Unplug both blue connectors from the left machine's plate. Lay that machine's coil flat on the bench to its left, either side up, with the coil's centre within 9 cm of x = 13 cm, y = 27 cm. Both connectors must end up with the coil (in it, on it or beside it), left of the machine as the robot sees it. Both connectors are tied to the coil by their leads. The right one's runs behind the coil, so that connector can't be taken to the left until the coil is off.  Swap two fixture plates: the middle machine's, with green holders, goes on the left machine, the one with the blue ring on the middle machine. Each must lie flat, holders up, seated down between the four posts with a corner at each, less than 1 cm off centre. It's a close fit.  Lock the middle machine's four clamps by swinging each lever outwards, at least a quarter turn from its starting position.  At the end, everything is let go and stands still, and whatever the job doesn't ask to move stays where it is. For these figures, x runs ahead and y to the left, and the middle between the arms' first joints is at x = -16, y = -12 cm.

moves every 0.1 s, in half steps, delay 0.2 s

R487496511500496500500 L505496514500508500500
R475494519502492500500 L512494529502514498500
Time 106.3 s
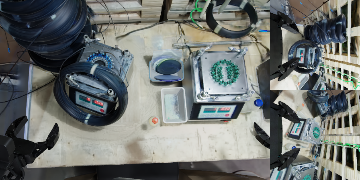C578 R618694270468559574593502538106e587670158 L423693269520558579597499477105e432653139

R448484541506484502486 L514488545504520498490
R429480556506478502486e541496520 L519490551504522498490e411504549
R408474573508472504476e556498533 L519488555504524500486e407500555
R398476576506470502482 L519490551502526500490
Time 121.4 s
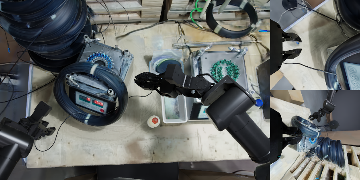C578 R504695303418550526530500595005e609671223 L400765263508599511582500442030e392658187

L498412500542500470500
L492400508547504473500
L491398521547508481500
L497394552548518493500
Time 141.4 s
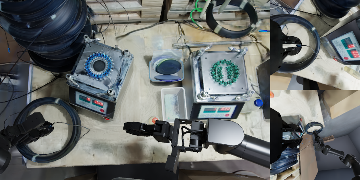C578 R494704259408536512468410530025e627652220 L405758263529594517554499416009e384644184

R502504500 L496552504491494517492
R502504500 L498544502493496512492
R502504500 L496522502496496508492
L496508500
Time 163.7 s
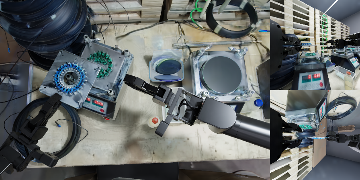C578 R495685301411507545493400502029e623649234 L441684287556500583500600500004e386635169

R502496496 L598486531504508500497
L577486522504506500497
L557488515
L528492506
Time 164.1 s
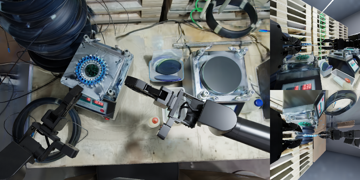C578 R495682299410500544500400500029e624651232 L459683294558500581500600500004e385641176

L512492501
L506494500
L504496500
L504496500
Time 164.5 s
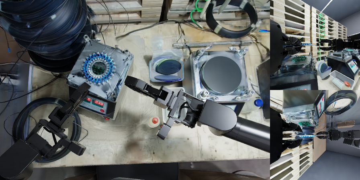C578 R495682299410500544500400500029e624651232 L463682295559499581501600500004e386644179

L504496500
L504496500
L504498500
hold
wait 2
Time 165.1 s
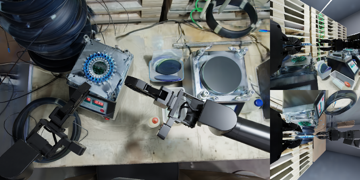C578 R495682299410500544500400500029e623651232 L464681295559499581500600501004e386644179

hold
R488500505
R479500511
R467496518502500500500
R461496522
R465494520
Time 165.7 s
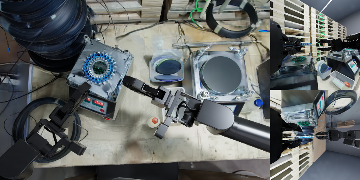C578 R492682300410500544500400500029e622652233 L464681295559499581500600501004e386644179

R473496516
R485498511502500498472
R492498506502500498472
R498498504502500500480
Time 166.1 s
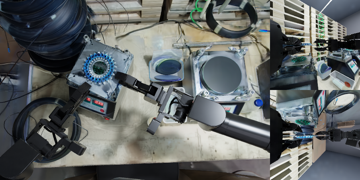C578 R486682303410500544500400499025e617655237 L464681295559499581500600501004e386644179

hold
hold
hold
hold
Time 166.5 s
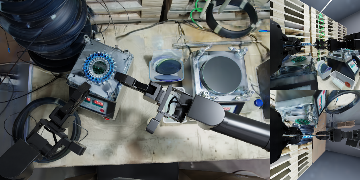C578 R486682303410500544500400499004e617656237 L464681295559499581500600501004e386644179

hold
L500500498500502500527
L500500498500502500527
L500502498500500500522
R498492502 L498506496498500500508
R498488502 L489508485498500500505
R498490502 L481510475
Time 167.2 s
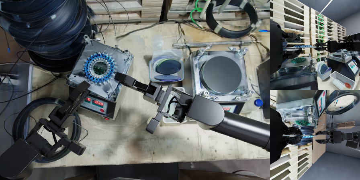C578 R486683303410501544498400499004e617656237 L464680295560498580501600502030e386643179

R498490502 L470510462498500500509
R498490500 L461510452496500502507
R514490497500502502497 L445512449496498502506
R528494492 L435512449
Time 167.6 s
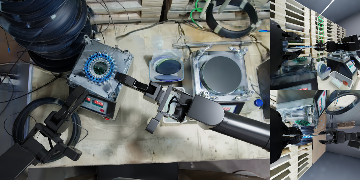C578 R486683303410501544499400499004e617655237 L460680290560497580502600503036e386639175

R561500487498506500497 L427514452
R583504481498510500497 L425514454
R601504476498512498497 L440512465
R607504474498514498497 L455512476
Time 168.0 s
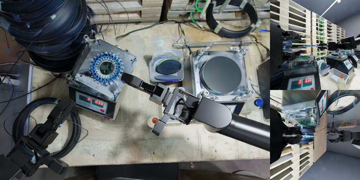C578 R494682302412500547499400499004e622652233 L449680280560496580502600503040e387632166

R611506474498514498497e552440431 L477510487
R611508474498512500497 L488510495
R611510476496512498497 L496508496
R611512480496514498497 L496508498
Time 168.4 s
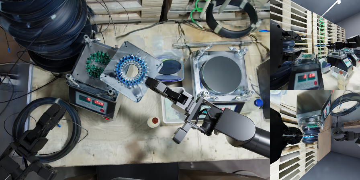C578 R516682298417500555499400499004e633640221 L442680276560497580501600502040e388628163

R613514484496524498497 L496508498
R613518486496532498497 L496508498
R613524486494542496497 L498506498
R612524488492548496497 L500504498
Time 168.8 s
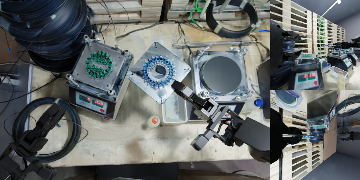C578 R539682296426501567499400500004e638627212 L441681276559498580501600502040e388628163

R610526490492548498497
R608526492492546498497
R608526494494548496497
R608524496494548496497
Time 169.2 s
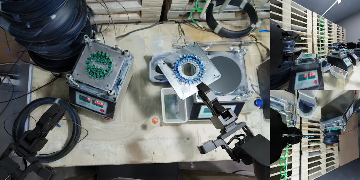C578 R563686296453504588499400504004e640620207 L441681276559498580501600502040e388628163

R598520497496544498497
R590516499498540498497
R564510500498528498497
R542504504500518498497
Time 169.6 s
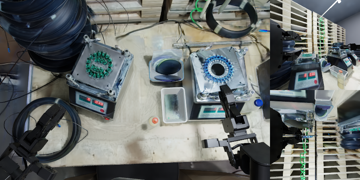C578 R585691296486509599499400509004e640621207 L441681276559498580501600502040e388628163

R518494505502508500497
R506494504
R502494502
R502494502
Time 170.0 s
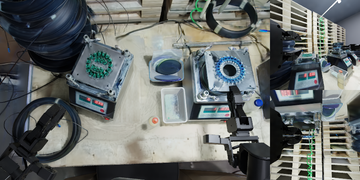C578 R592693296498510599500401510004e640622207 L441681276559498580501600501040e388628163

R502496502
R502496502
hold
hold
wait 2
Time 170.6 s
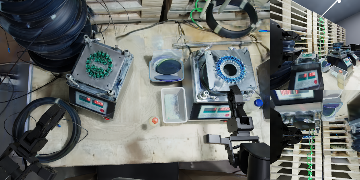C578 R593692296497510599500400510004e640622207 L441681276559498580501600502040e388628163

R500504500498500498497
R498506502496500498497
R498508502494500500497
R496506502494500500497
R498506500
R498506500494502500497
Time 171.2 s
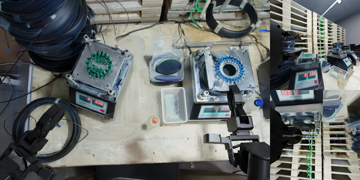C578 R593694297497512599499401512004e640622207 L441681276559498580501600502040e388628163

R498508500492502500497
R498508502492500500497
R498506502494500500497
R498506502
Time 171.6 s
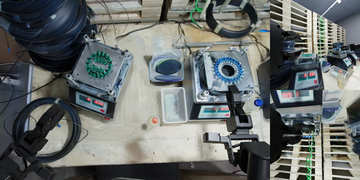C578 R592695297498517599499401517004e640622207 L441681276559498580501600502040e388628163

R496506502494500500497
R498510502492500500497
R498506500494500500497
R498504502496502500497
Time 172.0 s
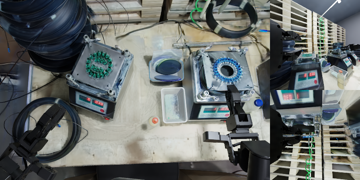C578 R592696297498521598499402521004e640621207 L441681276559498580501600502040e388628163

R498504502
R498504502
R498504502
R500506504
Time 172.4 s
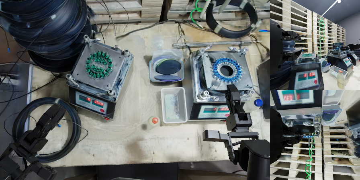C578 R592697298499523597499403523004e640621208 L441681276559498580501600502040e388628163

R498504504
R498504504
R498504504
R500504504
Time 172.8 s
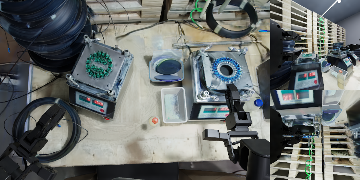C578 R592697299499523597499403523004e640622208 L441681276559498580501600502040e388628163

R498504504
R500500500
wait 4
R500506500500500500514
R500510500500500500505
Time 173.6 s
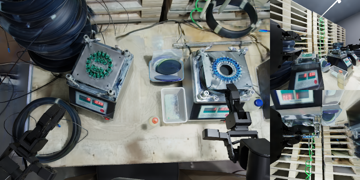C578 R592698299499523597499403523004e640622208 L441681276559498580501600502040e388628163

R500516500498500500511
R500520498496500500506
R500520496496500500517
R500520496498500500514
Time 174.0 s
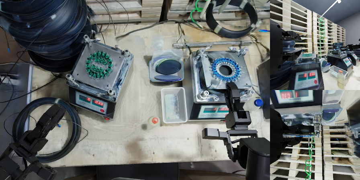C578 R592698300498522598499402522013e640623208 L441681276559498580501600502040e388628163

R500520494488500501509
R502522492478500499500
R502518492472502500500
R502520492470502500500
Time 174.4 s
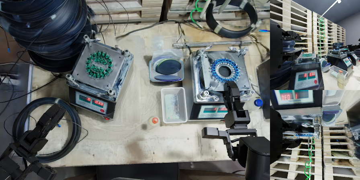C578 R592700300498526597499403526028e640623208 L441681276559498580501600502040e388628163

R499518490472500500500
R501516488474500499500
R501514476484500501500
R502512468494502500500
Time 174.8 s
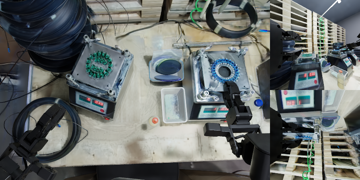C578 R592702300498543590498410543028e640617207 L441681276559498580501600502040e388628163

R502522460494502500500
R502526458492502500500
R504526462492500500500
R504528466492500500500
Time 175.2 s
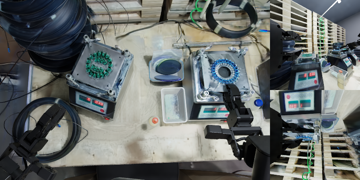C578 R592701297498544590499410544028e640615206 L441681276559498580501600502040e388628163

R504526462494502498500
R504522456494502498500
R500524462492500500500
R504526472490502501500
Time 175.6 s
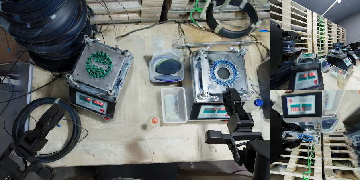C578 R592702293498543590498410543028e640614206 L441681276559498580501600502040e388628163

R505524480490502501500
R505522482490502501500
R503520484492502500500
R501520484492502500500
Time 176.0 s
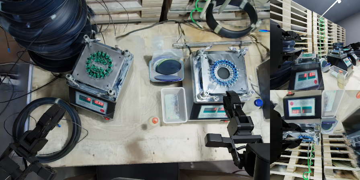C578 R592702291498544590498410544028e640613205 L441681276559498580501600502040e388628163

R501518486
R502512492
R502508494
R500504498
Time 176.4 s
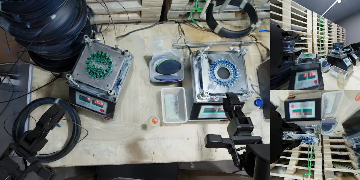C578 R592704289499546589498411546028e640613205 L441681276559498580501600502040e388628163

hold
hold
hold
hold
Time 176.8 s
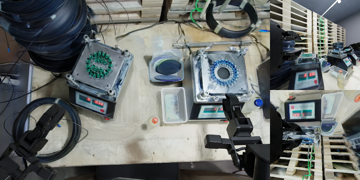C578 R592705289499547588499412547028e640614205 L441681276559498580501600501040e388628163

R504504502510500501490
R506508506520498501490
R510518503526498501481
R512518503528498500486
R516518499518500501490
R522514499510500501500
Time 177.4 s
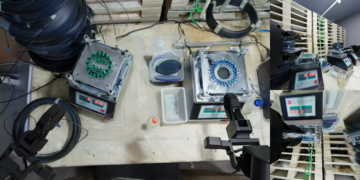C578 R594705291498532595499405532013e640619206 L441681276559498580501600501040e388628163

R526506501
R528504500
R522498491
R525500483
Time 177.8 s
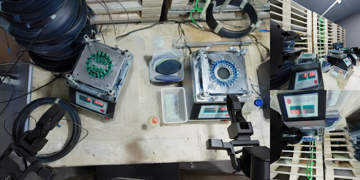C578 R597708291497526597501403526003e640622206 L441681276559498580501600501040e388628163

R531500476
R530500470
R536500470
R547502471
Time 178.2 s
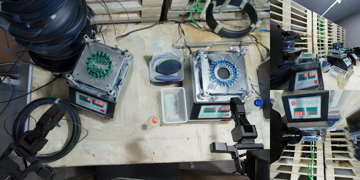C578 R601707287497525597500403525003e640619205 L441681276559498580501600501040e388628163

R557502481
R559502489
R552500495
R542498498
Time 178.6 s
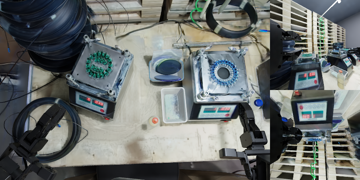C578 R609708283497525597500403525003e640613204 L441681276559498580501600501040e388628163

R508498502502500498500
R480498505506500498500
R441498511510500501500
R419498516514500503500
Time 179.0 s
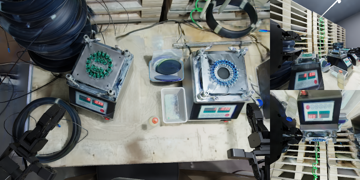C578 R615708283498525597498403525003e640612203 L441681276559498580501600501040e388628163

R413498525510498503500
R421498528
R434492532
R438492529
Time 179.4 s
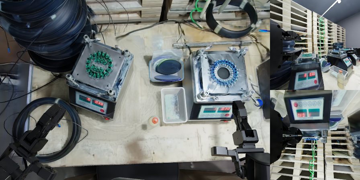C578 R601708286498519598498402519003e640623206 L441681276559498580501600501040e388628163

R453494521
R463494512
R472494506
R470494504
